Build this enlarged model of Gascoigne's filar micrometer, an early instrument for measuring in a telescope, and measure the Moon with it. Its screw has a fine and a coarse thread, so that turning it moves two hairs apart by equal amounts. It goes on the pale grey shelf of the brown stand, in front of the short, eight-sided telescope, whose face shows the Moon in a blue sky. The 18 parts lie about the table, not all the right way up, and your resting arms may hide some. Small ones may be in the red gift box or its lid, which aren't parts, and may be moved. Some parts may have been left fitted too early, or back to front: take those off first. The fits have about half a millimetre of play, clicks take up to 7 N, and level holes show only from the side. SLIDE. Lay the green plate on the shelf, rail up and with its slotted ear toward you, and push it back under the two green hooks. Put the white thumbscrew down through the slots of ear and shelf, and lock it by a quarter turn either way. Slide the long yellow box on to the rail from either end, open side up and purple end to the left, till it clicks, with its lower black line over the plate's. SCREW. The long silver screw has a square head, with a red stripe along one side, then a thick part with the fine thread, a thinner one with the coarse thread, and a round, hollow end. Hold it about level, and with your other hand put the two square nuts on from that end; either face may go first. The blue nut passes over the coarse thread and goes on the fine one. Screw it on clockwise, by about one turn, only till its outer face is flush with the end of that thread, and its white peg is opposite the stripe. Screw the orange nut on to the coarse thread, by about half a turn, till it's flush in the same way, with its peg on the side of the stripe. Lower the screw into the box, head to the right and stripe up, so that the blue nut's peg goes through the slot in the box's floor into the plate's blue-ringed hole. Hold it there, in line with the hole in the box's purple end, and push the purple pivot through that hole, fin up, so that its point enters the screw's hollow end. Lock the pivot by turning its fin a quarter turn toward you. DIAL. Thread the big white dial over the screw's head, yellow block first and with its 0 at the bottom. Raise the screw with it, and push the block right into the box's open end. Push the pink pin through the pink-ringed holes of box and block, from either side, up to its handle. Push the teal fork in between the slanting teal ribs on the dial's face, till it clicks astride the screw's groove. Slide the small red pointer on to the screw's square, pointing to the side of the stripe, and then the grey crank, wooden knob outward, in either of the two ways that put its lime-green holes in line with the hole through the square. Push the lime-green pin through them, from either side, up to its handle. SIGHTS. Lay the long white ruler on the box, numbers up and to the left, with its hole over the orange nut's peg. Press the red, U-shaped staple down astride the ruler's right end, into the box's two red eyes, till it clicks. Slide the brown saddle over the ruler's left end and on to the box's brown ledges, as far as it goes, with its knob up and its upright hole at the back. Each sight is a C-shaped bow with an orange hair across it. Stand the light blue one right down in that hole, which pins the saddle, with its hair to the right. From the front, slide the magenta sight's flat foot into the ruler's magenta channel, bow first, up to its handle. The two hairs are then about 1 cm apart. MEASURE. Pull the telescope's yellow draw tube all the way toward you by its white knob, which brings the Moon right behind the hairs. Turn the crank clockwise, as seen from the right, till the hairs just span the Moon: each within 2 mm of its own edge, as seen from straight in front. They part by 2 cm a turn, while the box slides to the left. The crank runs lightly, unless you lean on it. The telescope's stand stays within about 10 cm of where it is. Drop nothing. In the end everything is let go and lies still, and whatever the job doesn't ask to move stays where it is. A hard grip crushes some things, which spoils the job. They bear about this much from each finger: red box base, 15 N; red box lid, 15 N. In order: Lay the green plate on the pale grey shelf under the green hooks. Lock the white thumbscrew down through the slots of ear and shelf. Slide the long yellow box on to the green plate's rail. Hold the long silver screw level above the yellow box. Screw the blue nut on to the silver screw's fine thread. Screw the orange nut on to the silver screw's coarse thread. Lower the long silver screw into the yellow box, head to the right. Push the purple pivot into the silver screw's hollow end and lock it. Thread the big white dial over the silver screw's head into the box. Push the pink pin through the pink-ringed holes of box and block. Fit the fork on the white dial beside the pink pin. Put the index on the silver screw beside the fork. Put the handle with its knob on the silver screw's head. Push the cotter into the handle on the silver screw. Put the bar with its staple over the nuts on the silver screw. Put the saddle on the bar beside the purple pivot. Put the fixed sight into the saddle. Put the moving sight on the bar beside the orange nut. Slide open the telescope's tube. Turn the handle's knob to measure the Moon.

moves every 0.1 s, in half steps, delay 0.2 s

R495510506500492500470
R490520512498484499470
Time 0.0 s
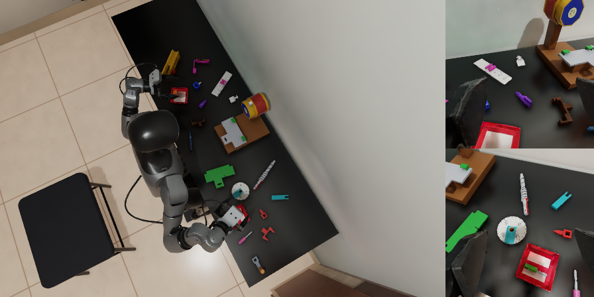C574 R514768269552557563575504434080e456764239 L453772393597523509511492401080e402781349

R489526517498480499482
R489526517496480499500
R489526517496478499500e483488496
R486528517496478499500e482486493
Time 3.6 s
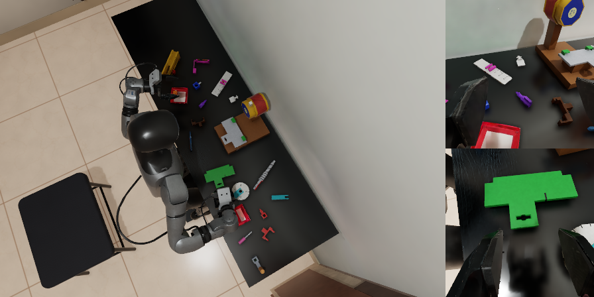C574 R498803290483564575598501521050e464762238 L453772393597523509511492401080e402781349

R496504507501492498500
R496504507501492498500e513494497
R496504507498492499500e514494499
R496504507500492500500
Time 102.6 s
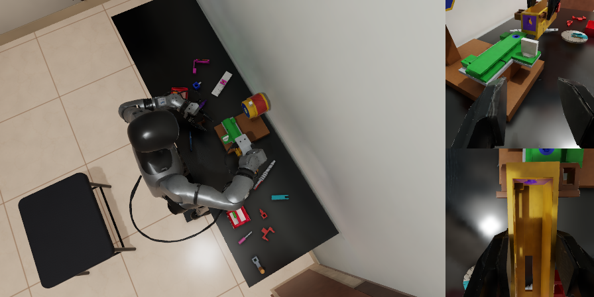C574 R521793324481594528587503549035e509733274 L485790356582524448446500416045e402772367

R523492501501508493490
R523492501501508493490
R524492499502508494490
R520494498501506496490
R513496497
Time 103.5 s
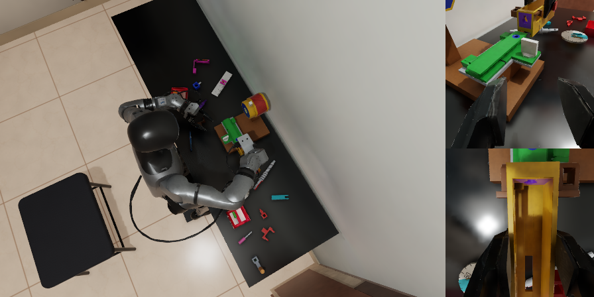C574 R524792324484595529589501546035e509732274 L485790356582524448446500416045e402772367

hold
R502500501503500500490
R505498504
R503500503
hold
R497504500
R497504500
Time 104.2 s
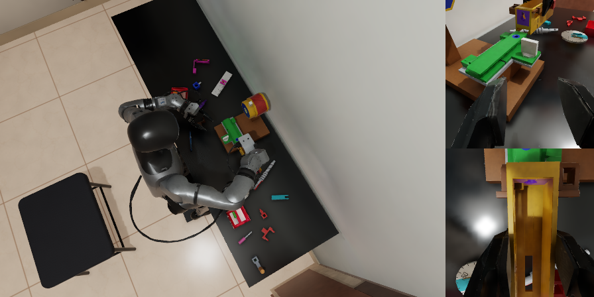C574 R525791324486594530589499546035e509732274 L485790356582524448446500416045e402772367

R497504500
R497504500
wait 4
R497500503
R495500506
R496500505
R496500505
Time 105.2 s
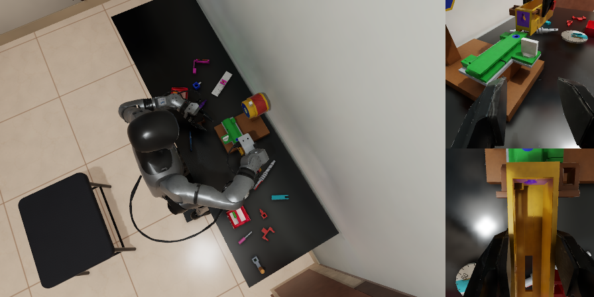C574 R525792325485594530589500546035e509732274 L485790356582524448446500416045e402772367

R495500506
R495498509
R494498511
R494496511
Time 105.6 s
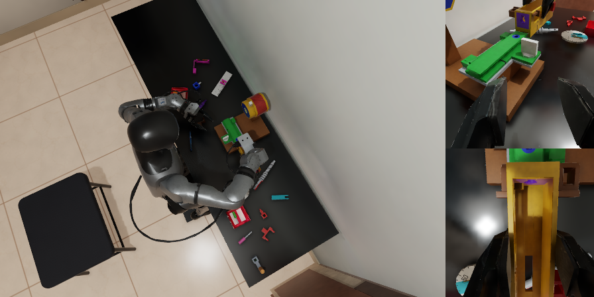C574 R524792325485594530589500546035e509733275 L485790356582524448446500416045e402772367

R493496512
R493494515
R492494516
R492492516
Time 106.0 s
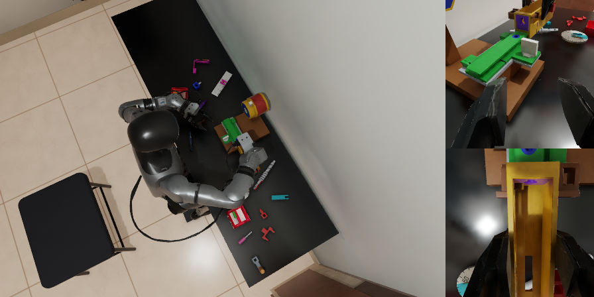C574 R524793326486595529589500545035e509733275 L485790356582524448446500416045e402772367

R492492516506498502490
R493492515506498502490
R493492515507498501490
R492492516507496501490
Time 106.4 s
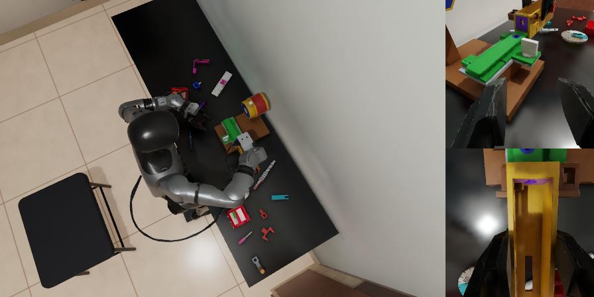C574 R524793326486595528590500544035e509733276 L485790356582524448446500416045e402772367

R492492516507496501490
R493492515504496501490
R494492513
R494492513
R494492513504496501490
R494492513504496501490
R493492512504496501490
R491492514506496499490
R494492511506496499490
R496492507506496499490
R499492504504496501490
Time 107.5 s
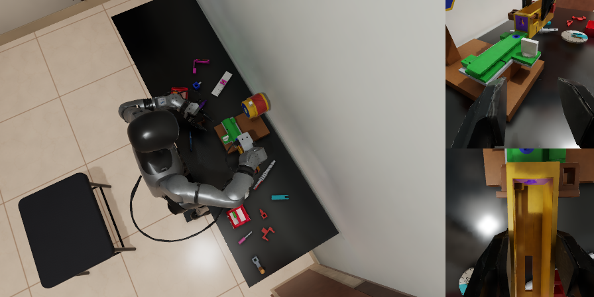C574 R524793326486595528590501543035e509733276 L485790356582524448446500416045e402772367

R500492503504496501490
R500492500
R500494497
R502494494
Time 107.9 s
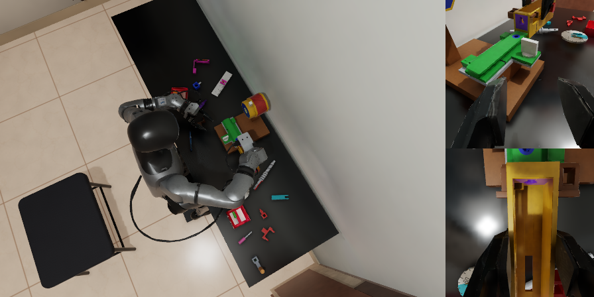C574 R524793326486594530590500544035e509733275 L485790356582524448446500416045e402772367

R504496493
R504498493
R504500493
R504500493
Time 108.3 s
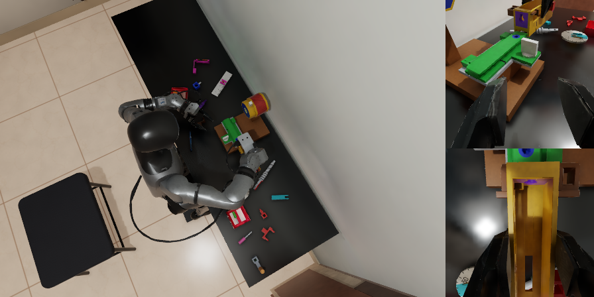C574 R524792326485594531589499545035e509732275 L485790356582524448446500416045e402772367

R502500494
R502500494
R502500494
R502500494
R502502494
R502502494
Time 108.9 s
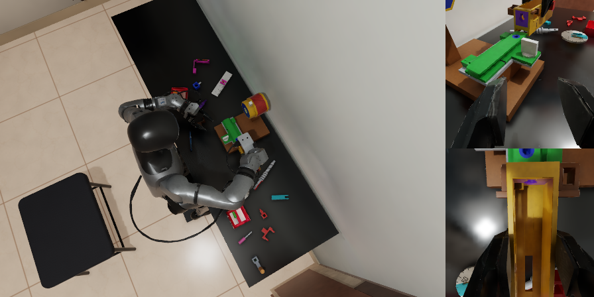C574 R524792326485594531589499546035e509732274 L485790356582524448446500416045e402772367

R502502494
R501502496
hold
hold
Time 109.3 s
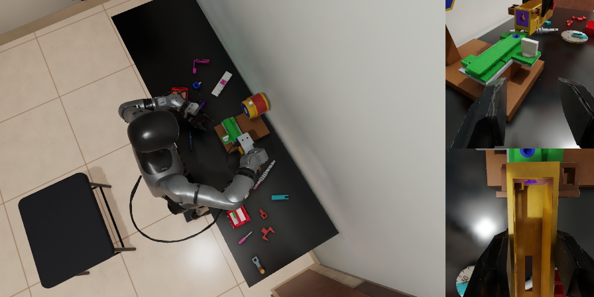C574 R524791326485594531589499546035e509732274 L485790356582524448446500416045e402772367

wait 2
R498502499
R498504499500502500490
R497504500
R497502503
R496500505
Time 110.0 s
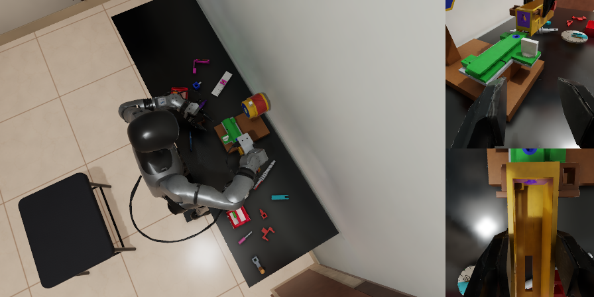C574 R524792325485594530589500546035e509732274 L485790356582524448446500416045e402772367

R495500506
R494500511
R493500512
R491498514
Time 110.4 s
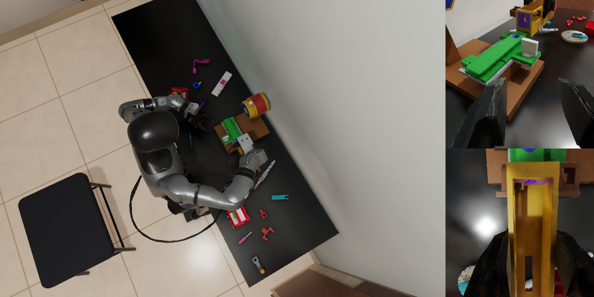C574 R524792325486594530589499545035e509732274 L485790356582524448446500416045e402772367

R496496512
R494496511
R497496510
R498494509
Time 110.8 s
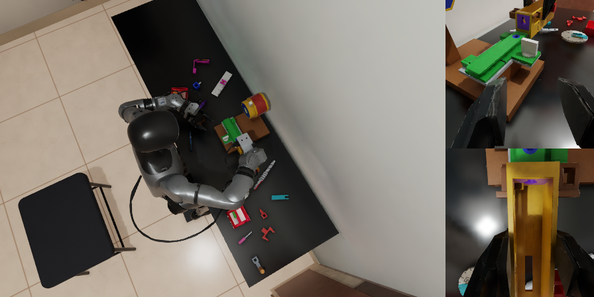C574 R523793325485594529589500545035e509733275 L485790356582524448446500416045e402772367

R498494509
R496496507
R496496507
R496496507
R496496507
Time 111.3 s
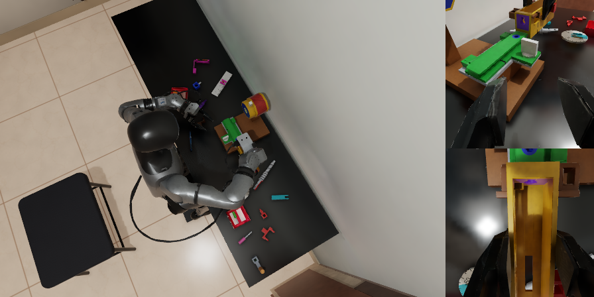C574 R523793326485594529590500544035e509733275 L485790356582524448446500416045e402772367

R496496507
R498496506
R498496506
R498498506
R498498506
R498498506
R498498506
R499498504
R499498504
R499498504
R498498506
R498498506
R499498504
R499496504
R499496504
R499496504
R499494504
R499494504
R499494504
R499494504
R501500498
R505500494
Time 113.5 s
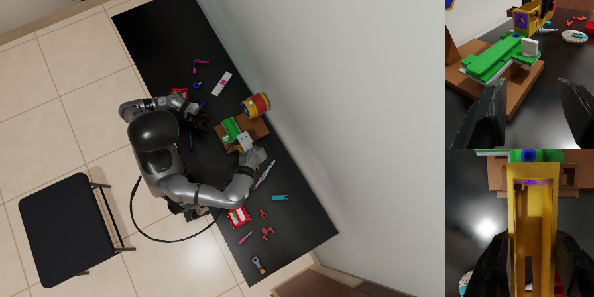C574 R523792327485594531589500545035e509732275 L485790356582524448446500416045e402772367

R505500497
R504500495
R505500494
R508500491
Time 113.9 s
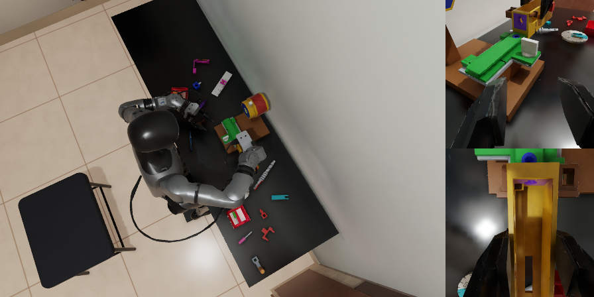C574 R522792328485594531589499546035e509732276 L485790356582524448446500416045e402772367

R508500491
R508500491
R508500491
R506500492
R506500492
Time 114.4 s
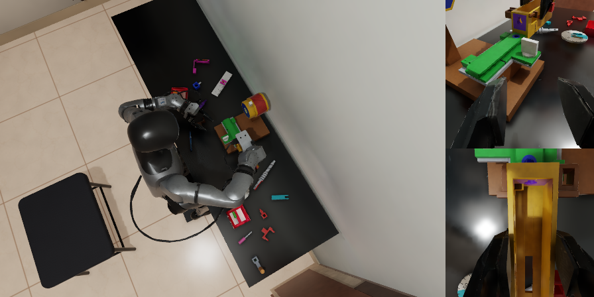C574 R522792328485594531589499546035e509732276 L485790356582524448446500416045e402772367

R505500494
R505500497
R504500498
hold
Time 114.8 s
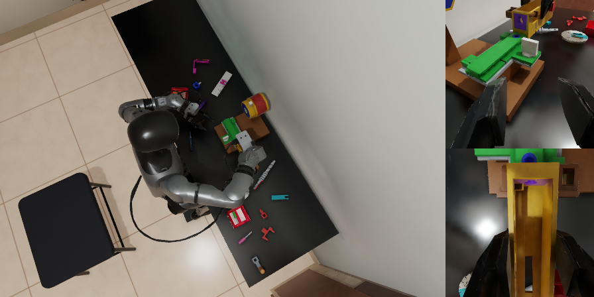C574 R522792328485594531589500545035e509732276 L485790356582524448446500416045e402772367

hold
R499500504
R496500512502500501490
R492500516
R488500521503498503490
R487500523
R488500518
R488500518
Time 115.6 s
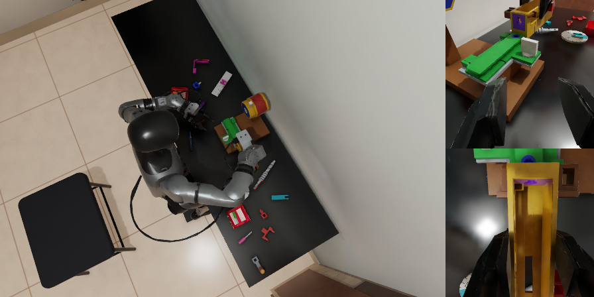C574 R522792329485594530589500545035e509732277 L485790356582524448446500416045e402772367

R488500518
R486500520
R488500518
R488500518
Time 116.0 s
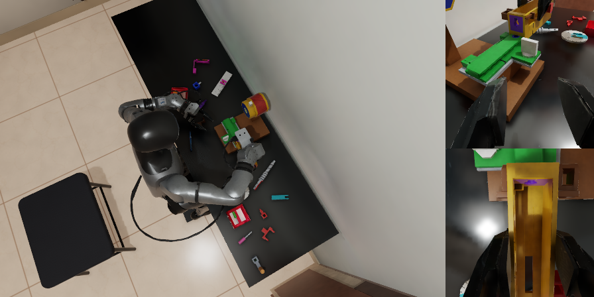C574 R521792331485594530589500545035e509733278 L485790356582524448446500416045e402772367

R486500520
R486500520506498502490
R484500523506496502490
R484500526506496502490
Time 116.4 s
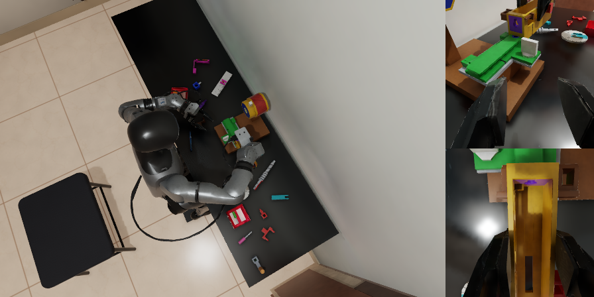C574 R521792331485594530590501544035e510733279 L485790356582524448446500416045e402772367

R483500527506496502490
R483500530506496502490
R481500533507496501490
R481500536507494501490
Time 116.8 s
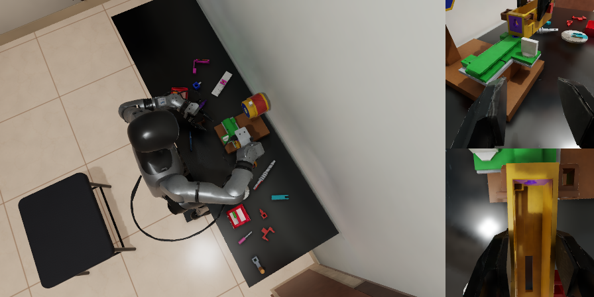C574 R521792331485595529590501543035e510733279 L485790356582524448446500416045e402772367

R478500539509494502490
R480500538510492500490
R480498538512492502490
R480498538513490500490
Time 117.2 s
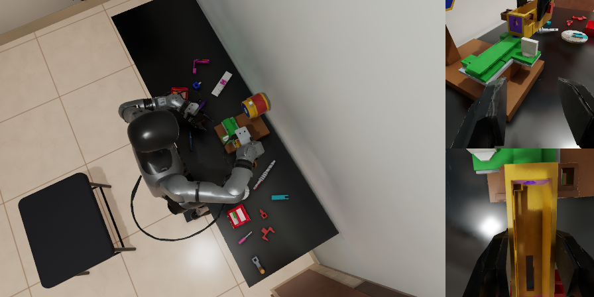C574 R521792331485595527591502541036e510732280 L485790356582524448446500416045e402772367

R480498538513490500490
R480498538513490500490
R480498538513490500490
R480498538513490500490
R480498538513490500490
R480498538511490499490
R480498538513490500490
R480498538513490500490
R480498538513490500490
R480498538513490500490
R500500500500500500490
hold
R497502503
R498500506
R498500506
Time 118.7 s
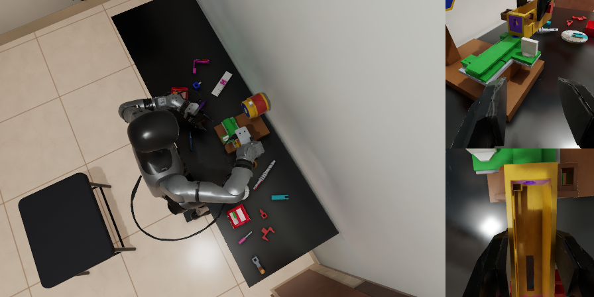C574 R521792331485595527591502541036e510732280 L485790356582524448446500416045e402772367

R498502506503496500490
R499502504504492498490
R500502503505490497490
R500502500505490497490
R499504502504492498490
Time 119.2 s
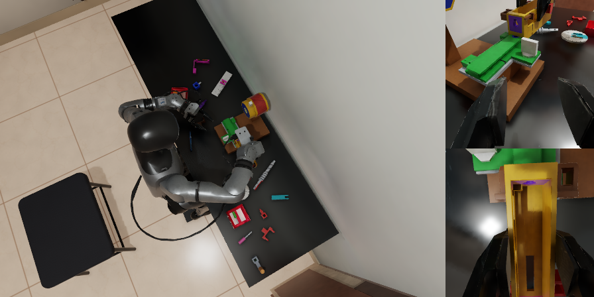C574 R521792331485595528591502542036e510732280 L485790356582524448446500416045e402772367

R496504505
R496504505
R495504506
R494504508
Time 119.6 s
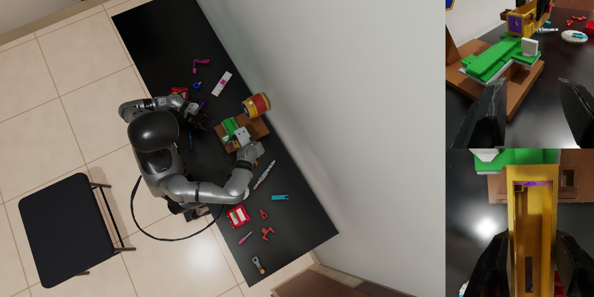C574 R521792332485594530589500546035e510732279 L485790356582524448446500416045e402772367

R495504506
R495504506
R495504506
R496504505
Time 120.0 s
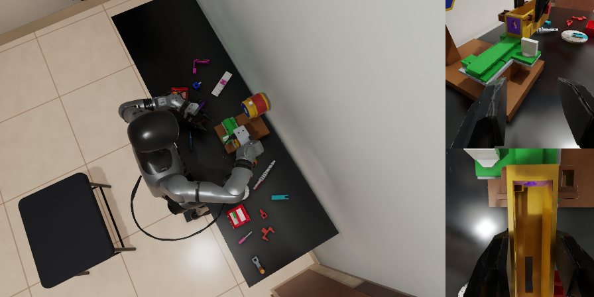C574 R520792333485594530588499547035e510733280 L485790356582524448446500416045e402772367

R496504505
R496504505
R496504505
R496504505
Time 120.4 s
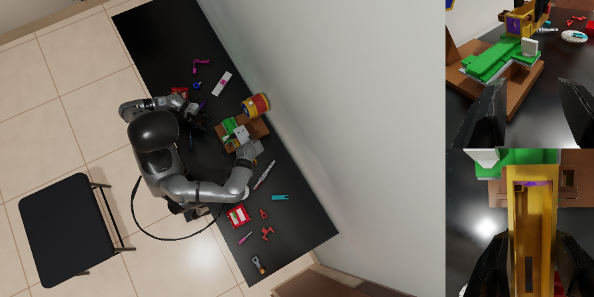C574 R520792333485594529589500546035e510733281 L485790356582524448446500416045e402772367

R496504505
R496502505
R497502503
R497504503
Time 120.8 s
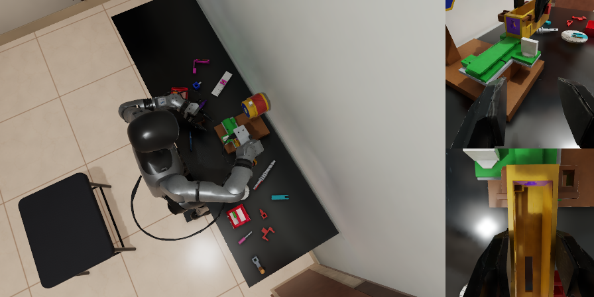C574 R520792333485594529589500546035e510733281 L485790356582524448446500416045e402772367

R497504503
R497502503
R497502503
R497502503
R497502503
R495502506
R494502511
R493502512502498501490
R493502512
R493502515
R490502518504498501490
R490500518
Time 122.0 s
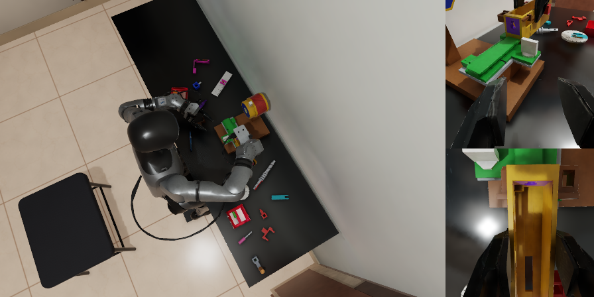C574 R520792333485595529589501545035e510733281 L485790356582524448446500416045e402772367

R495500506
R494500508
R494500511504500501490
R495500509
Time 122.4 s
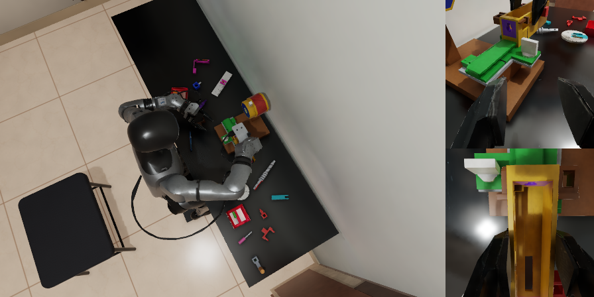C574 R519792336484594530589500546035e510733283 L485790356582524448446500416045e402772367

R494500508
R495500506
R496500505
hold
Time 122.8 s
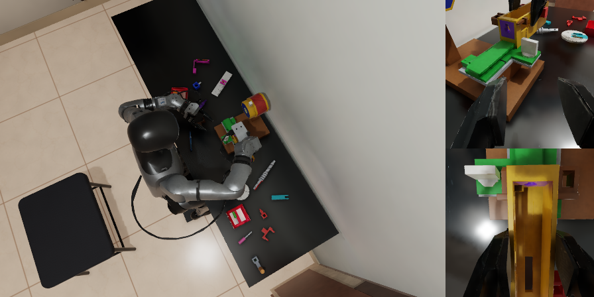C574 R518792337484594531589500546035e510733284 L485790356582524448446500416045e402772367

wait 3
R494500511
R490500515
R489500520
R491500514
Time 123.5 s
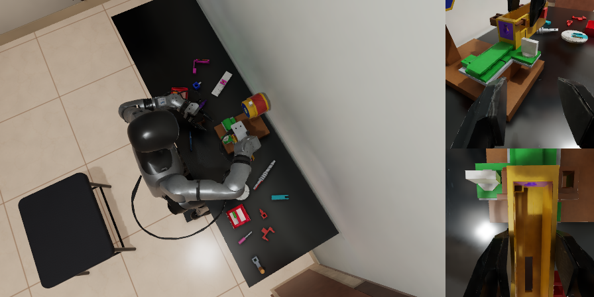C574 R517792338484593532589499546035e510733284 L485790356582524448446500416045e402772367

R493500512
R493500512
R494500511
R495500506
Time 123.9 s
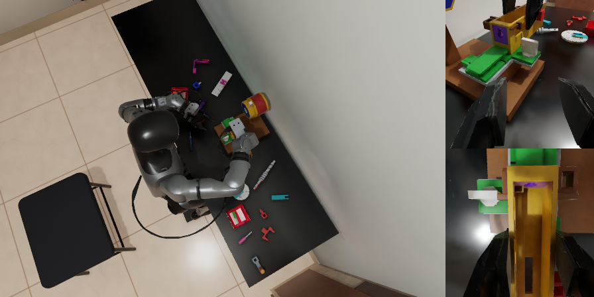C574 R515792342484593533588499547035e509734287 L485790356582524448446500416045e402772367

R496500505
R496500505
R497500503
R497502503
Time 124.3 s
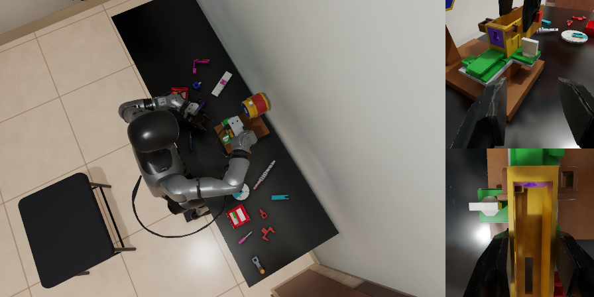C574 R514792344484593533588499547035e509734288 L485790356582524448446500416045e402772367

R497500503
R497500503
R497500503
hold
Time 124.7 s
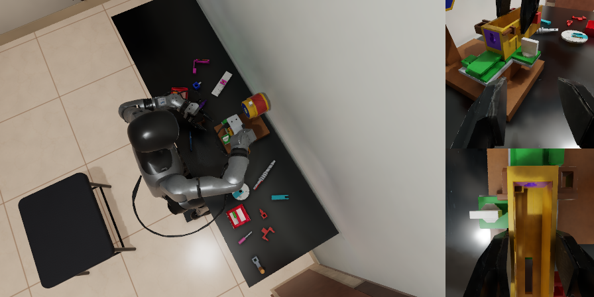C574 R514792346484593533588499547035e509734290 L485790356582524448446500416045e402772367

R499500502
R497500503
R496500505
R497500503
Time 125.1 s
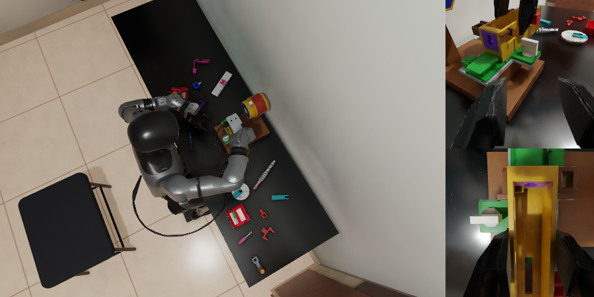C574 R513792347484593533588499547035e509734291 L485790356582524448446500416045e402772367

hold
hold
hold
hold
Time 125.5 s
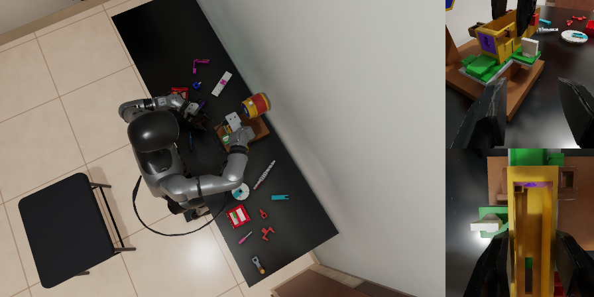C574 R512792348484593533588499547035e508735292 L485790356582524448446500416045e402772367

hold
R501500496
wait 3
R500500503
R496500507
R497500510
